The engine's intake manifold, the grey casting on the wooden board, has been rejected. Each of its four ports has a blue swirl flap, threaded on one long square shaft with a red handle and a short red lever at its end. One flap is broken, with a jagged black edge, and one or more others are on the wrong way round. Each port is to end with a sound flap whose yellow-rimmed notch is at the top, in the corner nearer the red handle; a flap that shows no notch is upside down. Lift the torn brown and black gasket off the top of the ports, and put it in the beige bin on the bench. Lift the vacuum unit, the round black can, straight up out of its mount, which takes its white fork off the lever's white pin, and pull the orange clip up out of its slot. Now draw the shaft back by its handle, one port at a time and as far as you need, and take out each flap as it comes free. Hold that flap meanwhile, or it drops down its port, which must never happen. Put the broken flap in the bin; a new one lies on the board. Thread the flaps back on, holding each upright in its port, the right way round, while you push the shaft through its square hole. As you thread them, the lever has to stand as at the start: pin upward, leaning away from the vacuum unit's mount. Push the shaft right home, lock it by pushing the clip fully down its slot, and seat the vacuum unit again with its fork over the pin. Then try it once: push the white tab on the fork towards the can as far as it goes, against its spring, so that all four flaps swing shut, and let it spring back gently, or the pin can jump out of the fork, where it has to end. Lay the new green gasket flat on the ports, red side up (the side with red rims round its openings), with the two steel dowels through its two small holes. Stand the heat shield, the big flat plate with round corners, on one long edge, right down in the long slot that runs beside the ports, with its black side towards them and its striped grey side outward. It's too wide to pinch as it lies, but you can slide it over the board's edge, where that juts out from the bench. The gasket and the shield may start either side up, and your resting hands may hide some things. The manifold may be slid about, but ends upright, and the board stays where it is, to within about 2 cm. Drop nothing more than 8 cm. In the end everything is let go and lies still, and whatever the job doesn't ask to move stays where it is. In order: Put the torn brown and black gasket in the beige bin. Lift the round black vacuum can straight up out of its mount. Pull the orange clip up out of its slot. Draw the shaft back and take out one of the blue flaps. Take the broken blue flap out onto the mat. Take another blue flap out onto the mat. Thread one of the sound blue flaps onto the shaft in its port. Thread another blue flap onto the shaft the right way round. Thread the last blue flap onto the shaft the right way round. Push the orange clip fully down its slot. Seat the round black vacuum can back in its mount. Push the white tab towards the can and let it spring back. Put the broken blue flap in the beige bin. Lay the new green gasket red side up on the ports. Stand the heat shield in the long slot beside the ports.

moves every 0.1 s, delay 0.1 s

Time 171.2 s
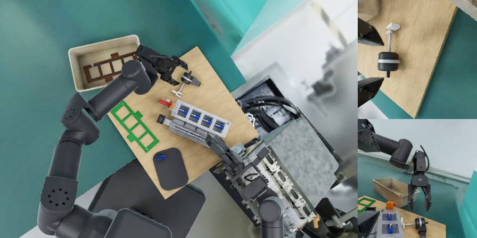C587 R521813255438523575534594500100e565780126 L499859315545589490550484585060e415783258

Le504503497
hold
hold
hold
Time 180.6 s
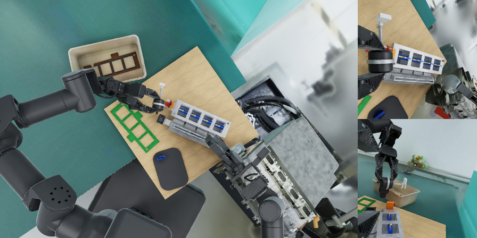C587 R521813255438523575534594500100e565780126 L474830281566571478476492403042e362759254

L505503478503510497490
L503502486502506498490
L503504491501504499490
L502507494501503499490
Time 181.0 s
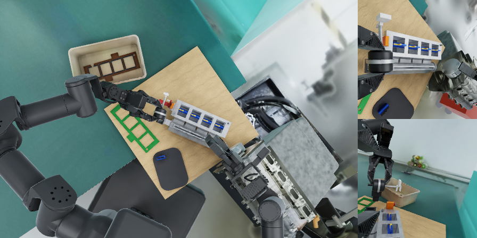C587 R521813255438523575534594500100e565780126 L475832274566570473464497407042e362760253

L503508494501503499490
L502507495
L503505496500502499490
L502506496
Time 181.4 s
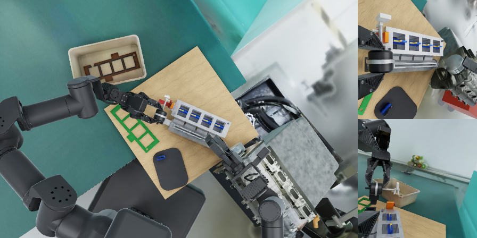C587 R521813255438523575534594500100e565780126 L476835272565570472461499408042e362761253

L502506496501502499490
L502504497
L503501498
L503499499
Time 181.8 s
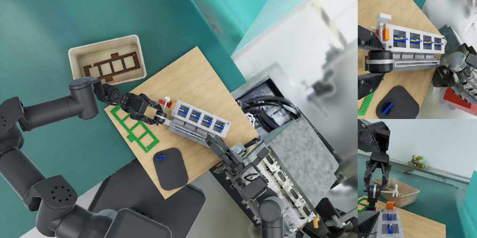C587 R521813255438523575534594500100e565780126 L476838271565570471459500409042e363762253

L503499499
L502499500
L502499500
L502498500
L502498499
L502498499
L502498499
L502498499
L502498499
L502499500
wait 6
L500502500
L500505500
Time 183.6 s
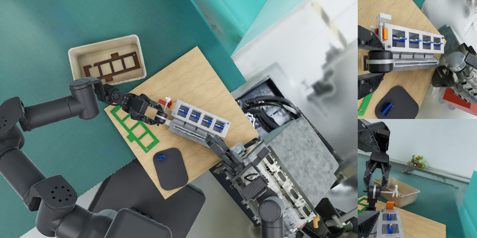C587 R521813255438523575534594500100e565780126 L476838271565570471459500409042e363762253

L500508500
L499509499
L499509499
L499510499
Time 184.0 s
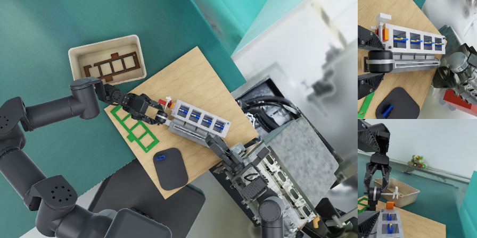C587 R521813255438523575534594500100e565780126 L477840271565570471459501409042e363763253

L499509498499500500490
L497511498
L496514497
L500500500500500500490
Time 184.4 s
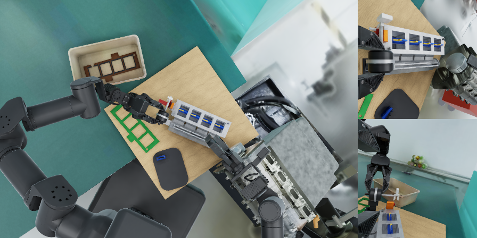C587 R521813255438523575534594500100e565780126 L478840272567569471459502409042e364764253

L500500500
L499502500
hold
hold
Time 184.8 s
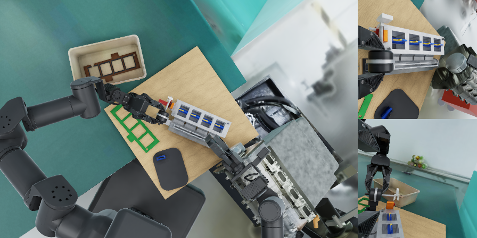C587 R521813255438523575534594500100e565780126 L478840272567569471459502409042e364764253

hold
L497500498
L494499497499500502490
L494499497
L497499498
hold
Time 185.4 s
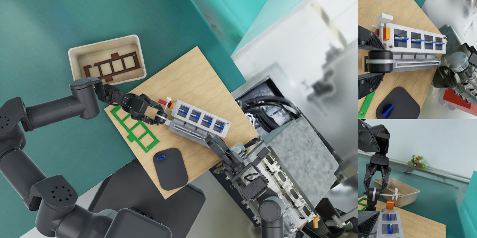C587 R521813255438523575534594500100e565780126 L476840271566570471459500409042e363764253

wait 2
L499502500500499500490
L500504500499498499490
L500507499
L499508500499498499490
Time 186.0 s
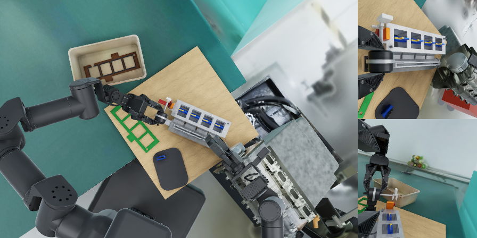C587 R521813255438523575534594500100e565780126 L476841271566569471460500408042e363764252

L500508499
L500509499
L500506500
L501506500
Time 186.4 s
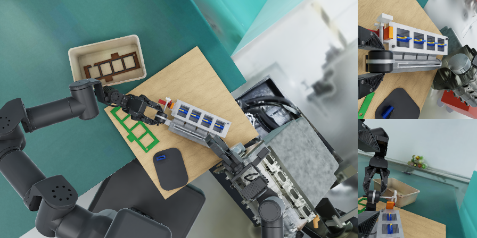C587 R521813255438523575534594500100e565780126 L476844271567568472461500408042e363765252

L501507500
L500506500
L500506500
L500508500
